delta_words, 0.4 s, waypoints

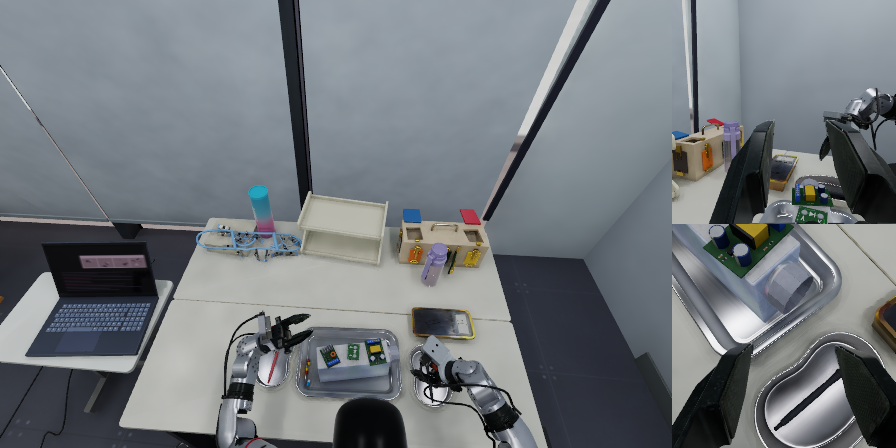R 219 925 347, -55 71 45, 65 3 76, 55. L -72 783 390, 89 -42 20, 22 -1 -98, 37. Camera 1052, 0 73 68, 100 0 0

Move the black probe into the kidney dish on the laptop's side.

R right 42 down 41 near 16 tipaway 4 cw 29 tipleft 1 open 1 L right 0 tipaway 0 close 1
